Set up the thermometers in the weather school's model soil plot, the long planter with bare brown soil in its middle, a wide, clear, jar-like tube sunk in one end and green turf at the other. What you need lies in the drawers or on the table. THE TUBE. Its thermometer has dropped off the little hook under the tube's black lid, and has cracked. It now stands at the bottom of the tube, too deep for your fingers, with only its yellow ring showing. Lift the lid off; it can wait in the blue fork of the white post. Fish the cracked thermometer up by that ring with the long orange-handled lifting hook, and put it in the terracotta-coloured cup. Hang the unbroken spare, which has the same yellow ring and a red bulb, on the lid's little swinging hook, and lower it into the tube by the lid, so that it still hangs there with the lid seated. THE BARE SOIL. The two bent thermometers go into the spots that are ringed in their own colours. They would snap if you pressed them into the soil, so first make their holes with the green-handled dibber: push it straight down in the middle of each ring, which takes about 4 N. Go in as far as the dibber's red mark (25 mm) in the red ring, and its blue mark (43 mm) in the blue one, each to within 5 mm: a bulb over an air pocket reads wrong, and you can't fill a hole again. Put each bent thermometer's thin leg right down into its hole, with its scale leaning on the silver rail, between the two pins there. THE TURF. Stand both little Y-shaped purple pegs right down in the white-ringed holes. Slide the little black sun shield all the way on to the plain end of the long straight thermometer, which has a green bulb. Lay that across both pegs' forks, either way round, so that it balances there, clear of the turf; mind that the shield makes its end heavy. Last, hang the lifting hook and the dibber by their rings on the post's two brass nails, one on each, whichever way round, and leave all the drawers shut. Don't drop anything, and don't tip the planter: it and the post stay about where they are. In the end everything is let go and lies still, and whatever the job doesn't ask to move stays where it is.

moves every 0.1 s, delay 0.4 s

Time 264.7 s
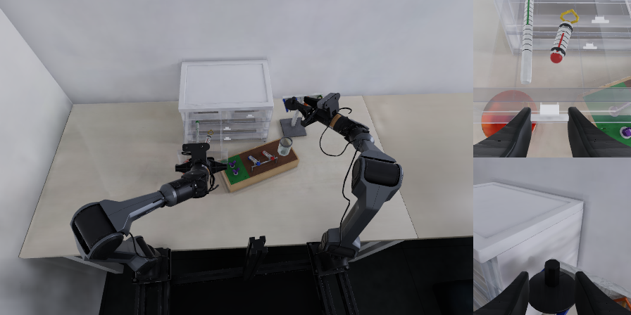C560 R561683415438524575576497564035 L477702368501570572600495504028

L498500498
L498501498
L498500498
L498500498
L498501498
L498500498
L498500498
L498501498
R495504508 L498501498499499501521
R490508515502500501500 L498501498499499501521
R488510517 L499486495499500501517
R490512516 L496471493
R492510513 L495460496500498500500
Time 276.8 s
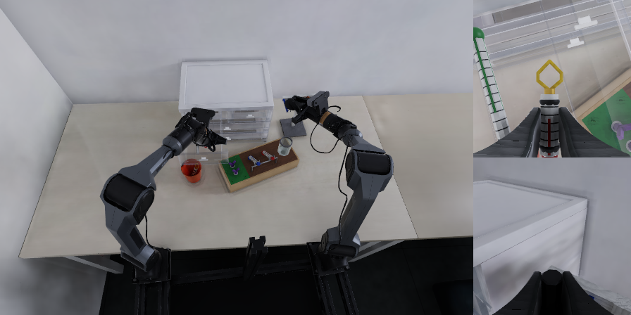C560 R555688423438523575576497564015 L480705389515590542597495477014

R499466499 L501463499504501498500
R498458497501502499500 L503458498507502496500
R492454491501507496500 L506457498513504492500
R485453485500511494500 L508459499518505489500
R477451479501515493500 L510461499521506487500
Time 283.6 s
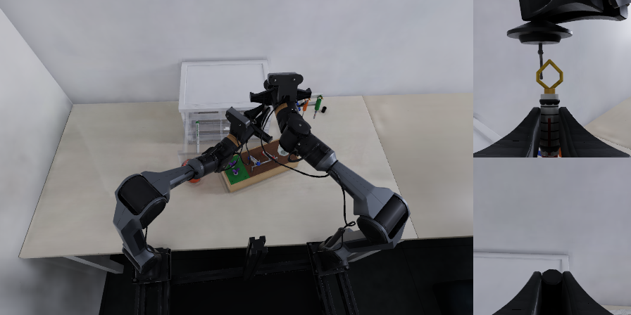C560 R527635395492523597600498509015 L528659387570480569570500429014

L502506509
L502506509
L501503508
L499500506
L498500505501499497500
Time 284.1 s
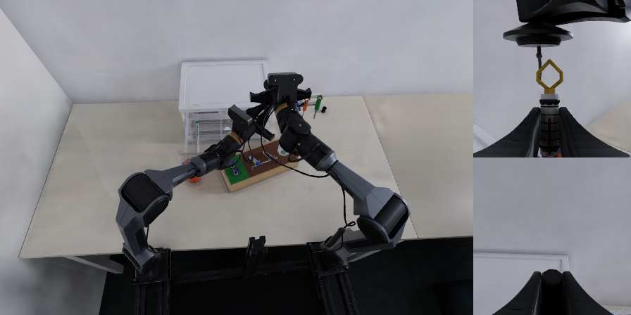C560 R527635395492523597600498509015 L530659389570480569570500429014

L497501504502499496500
L497503503503499494500
L497504502503500494500
L496504502502500496500
L497503502
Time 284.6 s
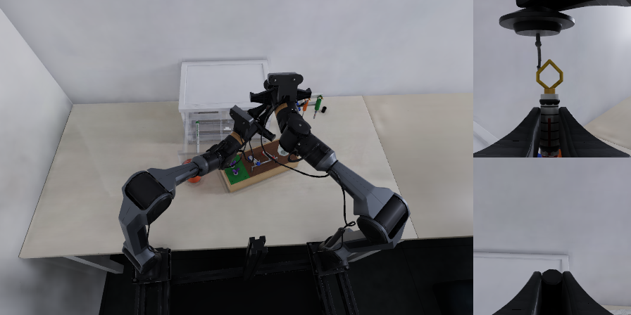C560 R527635395492523597600498509015 L531660390570480569570500429014

L496501503
L497501503
L497501503
L497501504
L497501504
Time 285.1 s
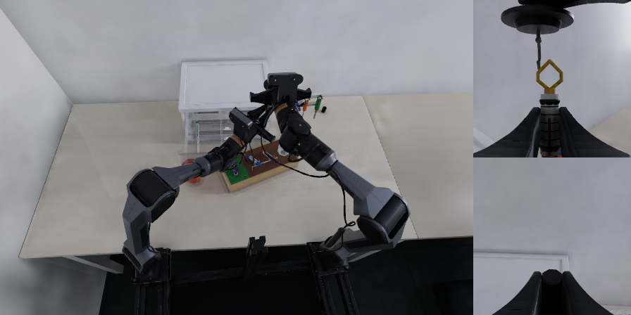C560 R527635395492523597600498509015 L531661390569474568570499428014

L497501503
L497501503
L497501504
L497501503
L496501504
L497501504
L494500501
L491499499
L489497498
L488493497
L489491498
L490491499
L490490499
L492489500
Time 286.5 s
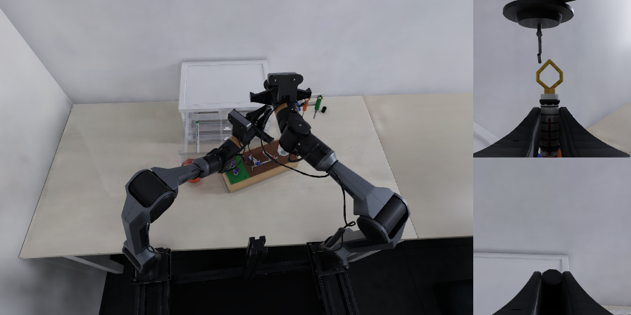C560 R527635395492523597600498509015 L530663389569476568570499428014

L494488501
L495491502
L496495502
L496496503
L496496503
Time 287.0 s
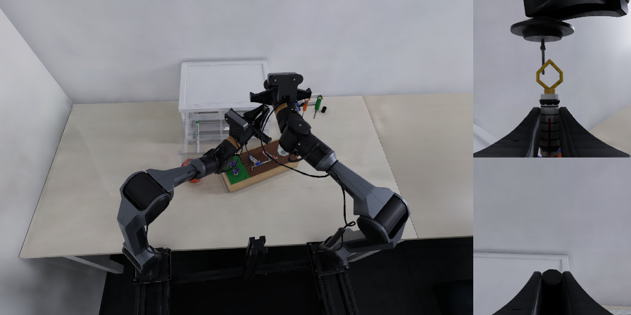C560 R527635395492523597600498509015 L528660388569474567570499428014

L496496503
L496496503
L496496503
L496496503
L497497502
L499498501
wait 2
L501499503
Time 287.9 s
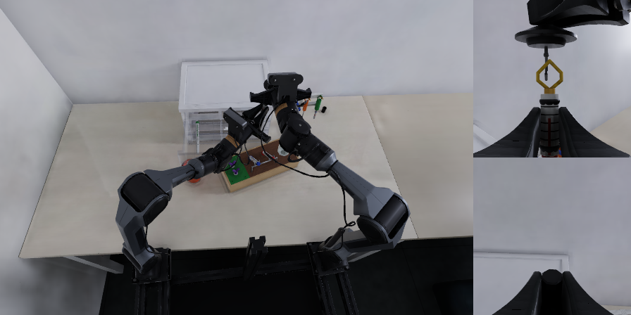C560 R527635395492523597600498509015 L527659388569474568570499429014

L502499505
L504499506
L505502507
L506505507
L506505507
L506506507
L506506507
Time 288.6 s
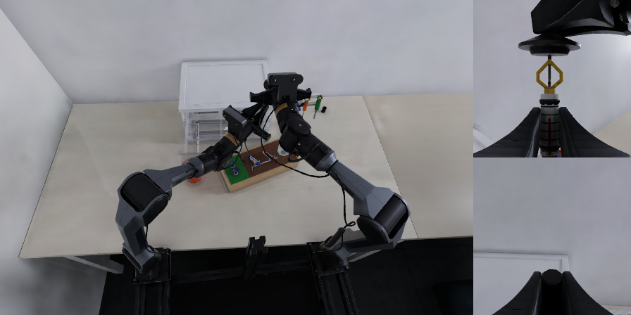C560 R527635395492523597600498509015 L527656389568473568570498429014

L506507506
L506508506
L506508506
L506508506
L505507505
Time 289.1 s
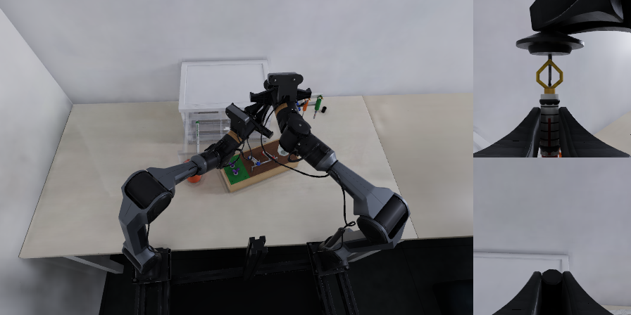C560 R527635395492523597600498509015 L529657391568473568570498429014

L504506503
L501507501
L500508499
L499509498
L498510498
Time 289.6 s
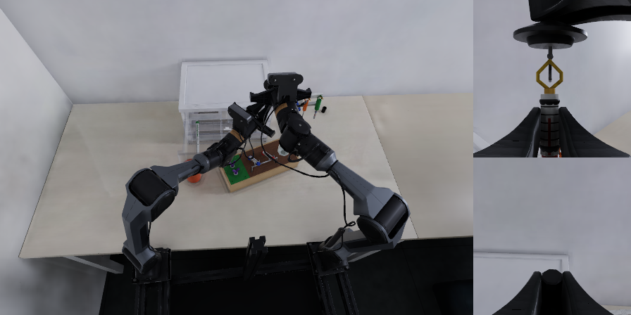C560 R527635395492523597600498509015 L530658393568473568570498429014

L498509497
L497507496
L498505497
L498503498
L499503499
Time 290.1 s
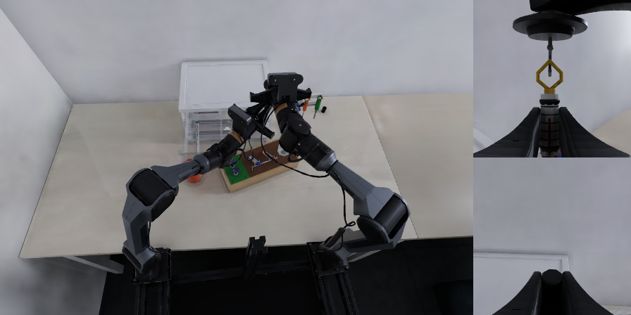C560 R527635395492523597600498509015 L530660392569474568570498429014

L499503499
L499503499
L499503499
L499503499
L499503499
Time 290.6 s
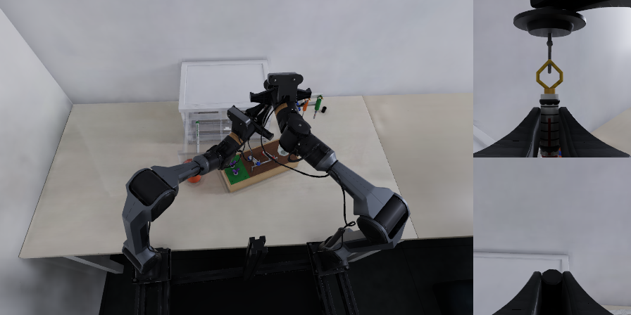C560 R527635395492523597600498509015 L529661392569474568570498429014

L500503499
L500503500
L500503500
L501503500
L501503500
L500503500
L501502500
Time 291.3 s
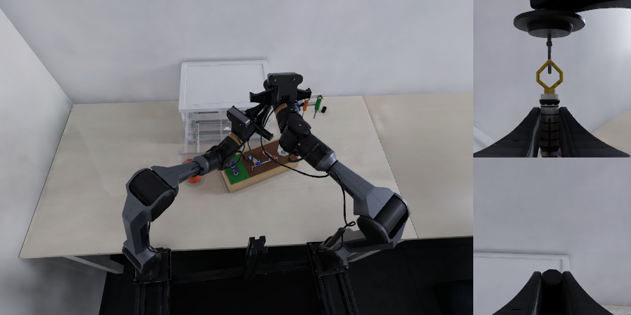C560 R527635395492523597600498509015 L529661391568473568570498429014

L501500501
L501498501
L502498502
L503498504
L504498504
L504498505
L504500504
L503501504
L502503503
L502504502
L502505502
L501507502
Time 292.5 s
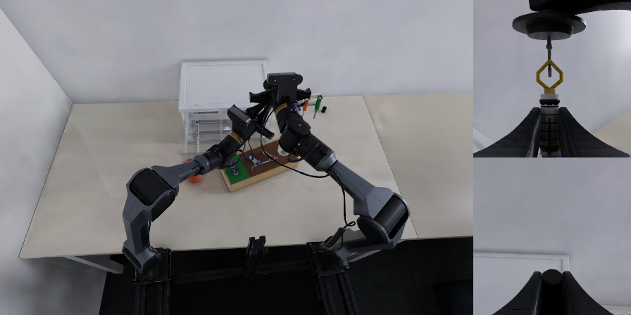C560 R527635395492523597600498509015 L530660392568473568570498429014

L501505501
L501503501
hold
L501502501
L501502501
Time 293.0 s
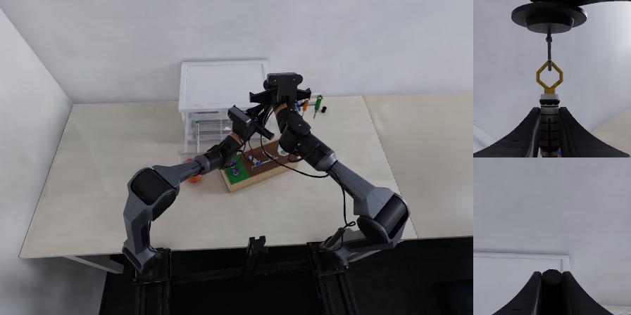C560 R527635395492523597600498509015 L530662392569474568570498429014

hold
L501502501
L501502501
hold
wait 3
L501501501499500500525
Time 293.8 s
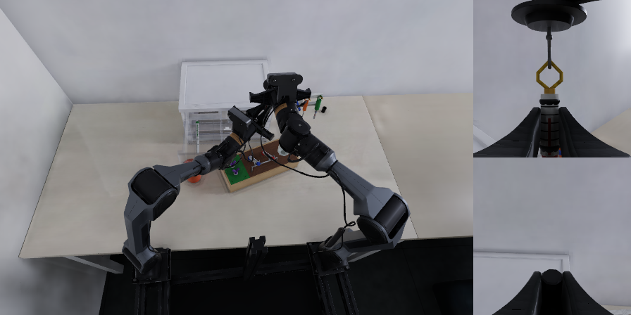C560 R527635395492523597600498509015 L530662392569473568570498429014

L501501501499500500525
L500500501500500500515
L500498500
L500497500
L499496500
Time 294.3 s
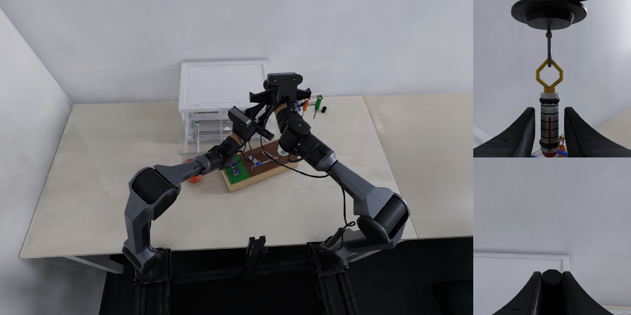C560 R527635395492523597600498509015 L530662392569474568570498429030

L499496500
L500496500
L499496500
L499495500
L500496500
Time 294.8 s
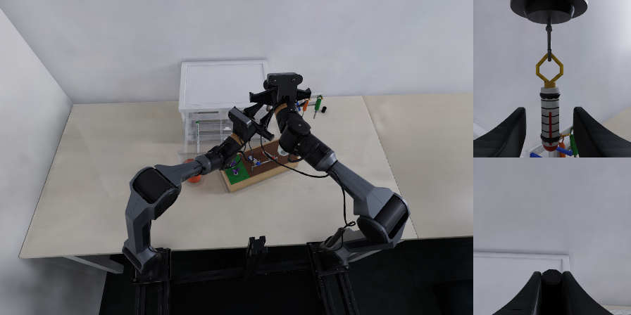C560 R527635395492523597600498509015 L530663393569474568570498429037

L499496500
L499495500
L499495500
L499495500
L491498491
L482500483
L475503476499499502500
L472502473497499504500
R504509500498496498500 L475505475494499510505
R508518499496493496500 L478510478490499515505
R511525498495490495500 L481517481487499519507
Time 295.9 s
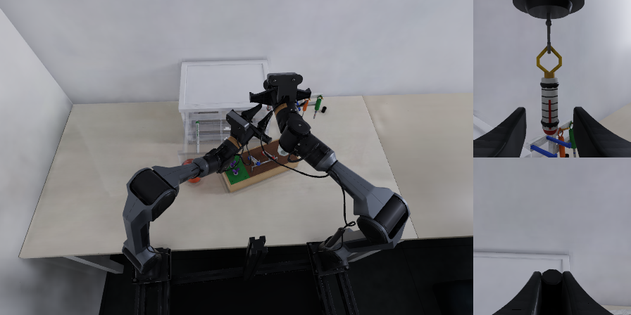C560 R527635395492523597600498509015 L528665390569476568570498429037

R511527496495488496500 L481521481486499520505
R511527496496488497500 L481523479486499521506
R510526495497489498500 L480524478486500522505
R510526495498490499500 L479524478486500521500
R510525495499490500500 L479524477486501521500
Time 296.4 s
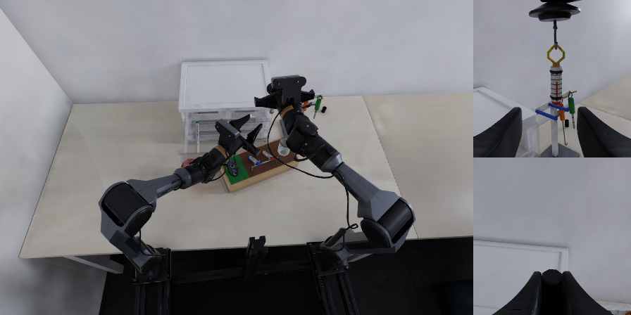C560 R530640395487527596599494515015 L519669380571496571571501429045

R510525495500491501500 L486517483490501514500
R510524496501492502500 L493509489494501508500
R510523496502493503500 L498502494498501503500
R511523495503494504500 L500498496
R511522495504495504500 L501496496
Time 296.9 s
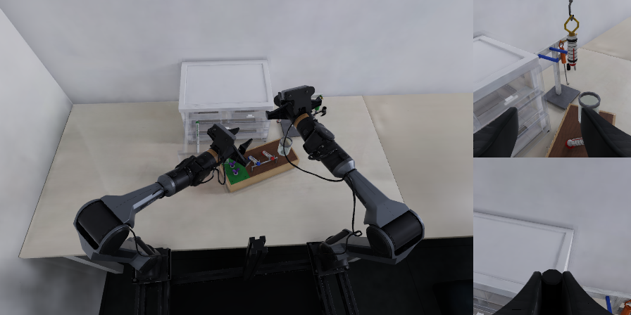C560 R536652395476532592596491528015 L511678373567529569570506429050

R511521495505496504500 L501495497
R507511497505498504500 L501495497
R507509497505499504500 L501495497
R507508498505499504500 L501495497
R508510498505500504500 L501495497
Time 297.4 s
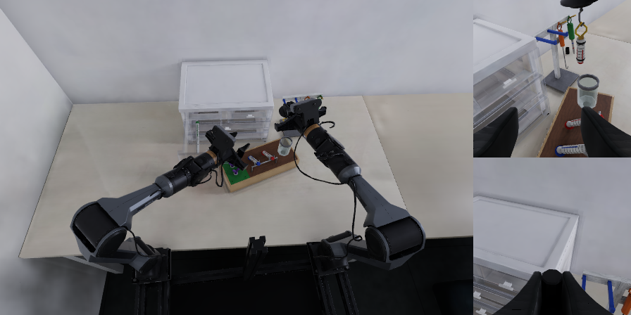C560 R542663393469531590593492535015 L509681371565535567570507429050

R506507499503500503500 L501495497
R505507500503500503500 L501496497
R505507500502501503500 L501497498
R505508500502501503500 L500498499
R505508500502501503500
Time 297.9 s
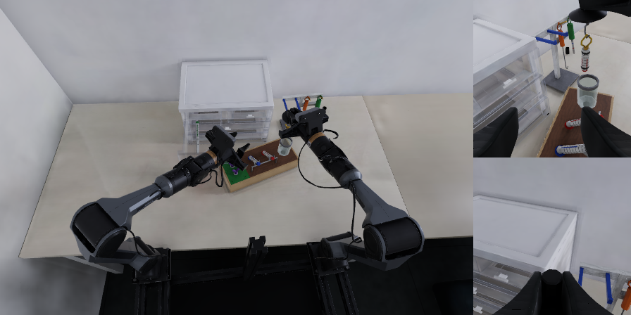C560 R546669392466526591593493537015 L509680371565535567570507429050

R505508500503501503500
R506508500503501503500
R505506500502501502500
R504503501
R502501501
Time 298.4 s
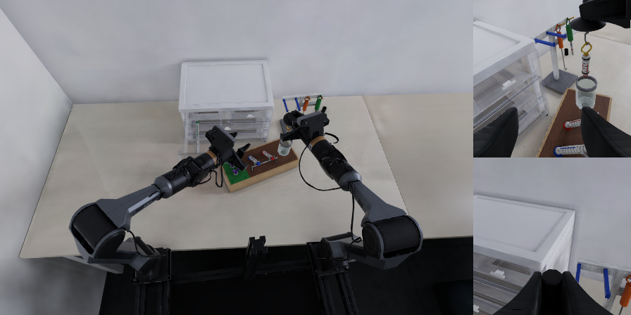C560 R547672392466524591593493536015 L510680370566535567569507428050

R502500501
R502500500
R502500500
R502500500
R502500501
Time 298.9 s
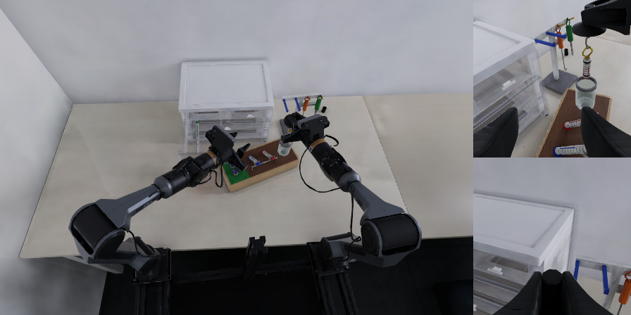C560 R548673392467523591593493536015 L509679370566534567569507428050

R502500501
hold
hold
hold
hold
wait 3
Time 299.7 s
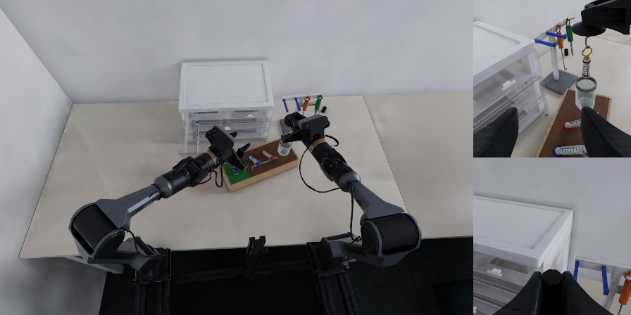C560 R548673392467522592593494535015 L509679370566534567569507428050

hold
R500506500
R501511500501501501500
R501518500
R500522500
R499523500
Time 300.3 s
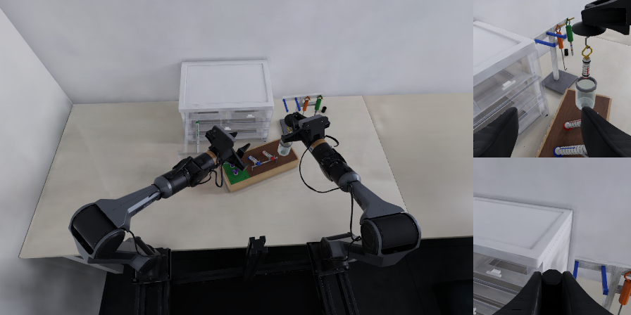C560 R548674392467521592593494535015 L509679370566534567569507428050

R498522500
R497522500
R497522500
R497520500
R497517500
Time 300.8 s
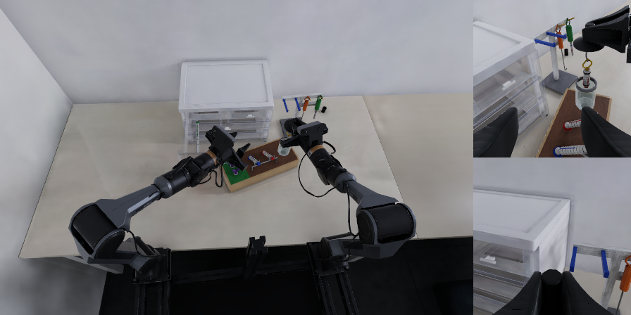C560 R549682392468521592594495534015 L509679370566534567569507428050

R496514500
R496512499
R496511499
R497511499
R497511499
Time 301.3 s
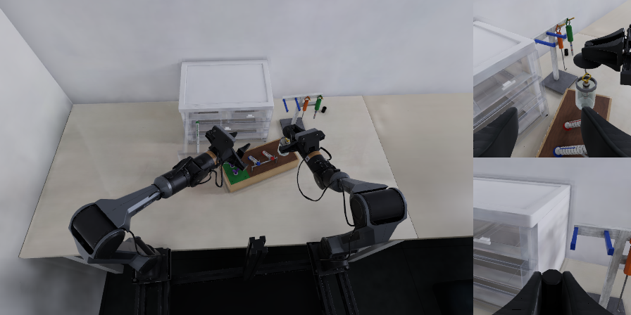C560 R550691392469521593594495533015 L509679370566534567569507428050

R497511499
R496507499
R497506499
R497507499
R497507499
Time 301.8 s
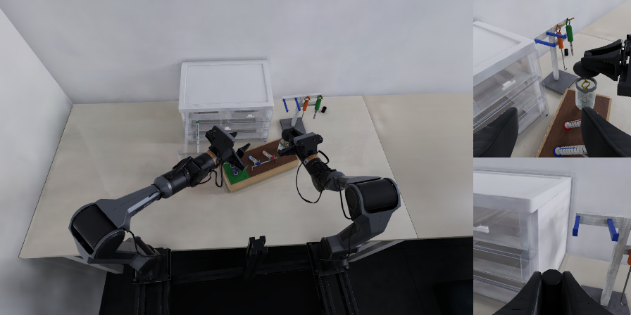C560 R550696392468521593594495533015 L509679370566534567569507428050

R496508499
R496508499
R497508499
R497505498
R497502498
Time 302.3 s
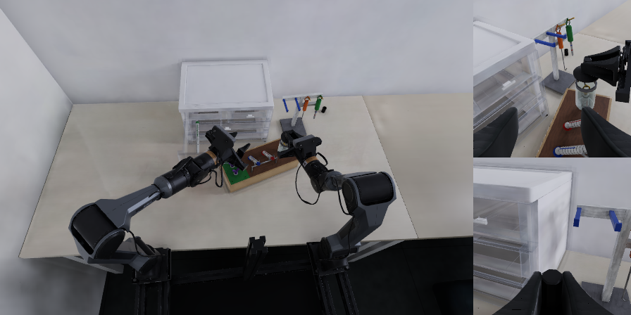C560 R550700392468520593594495533015 L509679370566534567569507428050

R496500498
R496500499
R497500499
R497500499
R497501499
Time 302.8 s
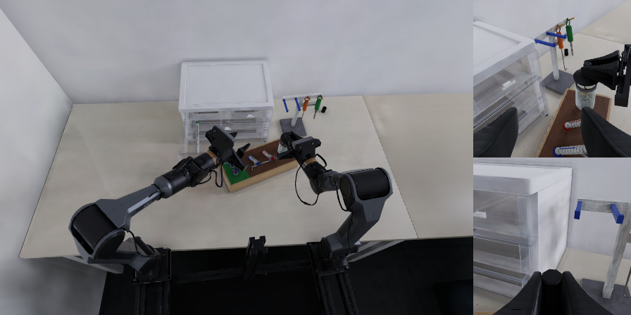C560 R550702392468520593594495533015 L509679370566534567569507428050

R496500499
R496500499
R496500498
R496500498
R496500499
R496500499
R495500498501498500500
R494501497502498499500
R494501497
R495501497
R496502498
R497503499
R497504499
R497504499
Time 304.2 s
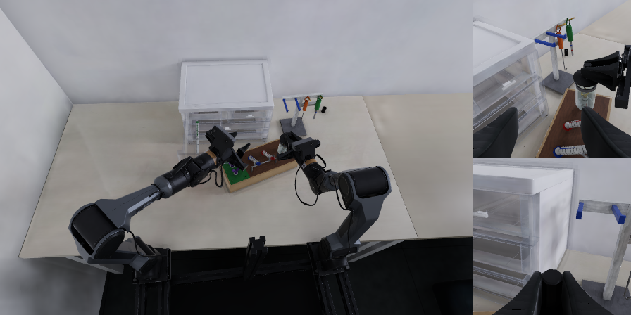C560 R549702392468519593594494534015 L509679370566534567569507428050

R497505498
R497505498
R496504498
R497504498
R497504498
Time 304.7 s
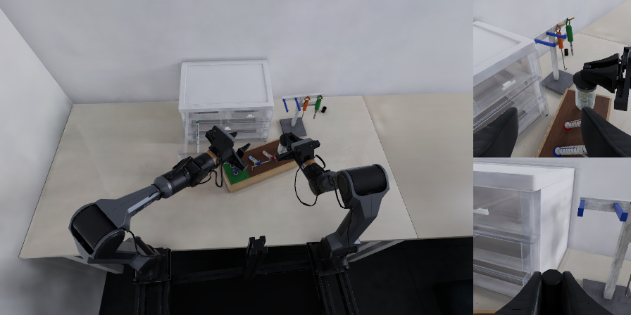C560 R549703392468519593594494534015 L509679370566534567569507428050

R497504498
R497504498
R497504498
R497504498
R497504498
R498504498
R498504498
R498503499
R498504499
R499504499
R499501498498499501500
R498499497497499501500
R498500497
R498500498
R498501498
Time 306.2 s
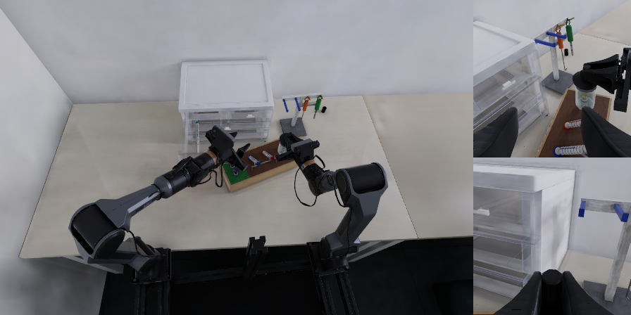C560 R549703392468517593594493534015 L509679370566534567569507428050

R498503498
R498504498
R498505498
R498505498
R498504498
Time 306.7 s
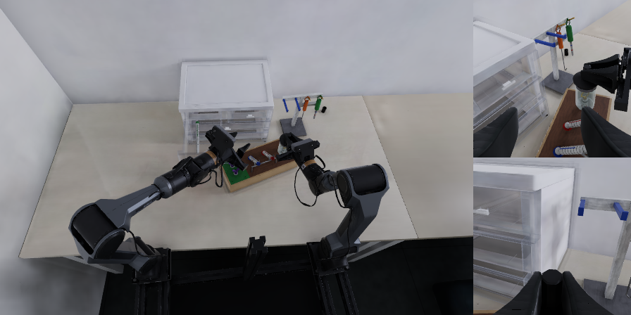C560 R549703392468518593594494534015 L509679370566534567569507428050

R498504498
R498505498
R498504498
R498504498
R498505498
R498505498
R498504498
R498504498
R498504499
R498505498
R498504498
R498502498
R497499497
R497499497
R497500497
R497499498
R497498498
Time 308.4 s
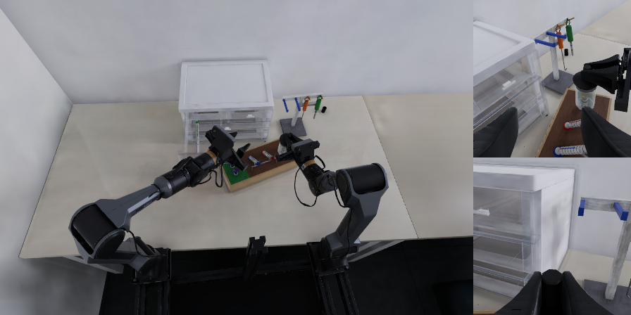C560 R549703392468518593594494534015 L509679370566534567569507428050

R497499498
R497500498
R497501498
R497502498
R497503499
R497503499
R497503499
R498502499
R498502498
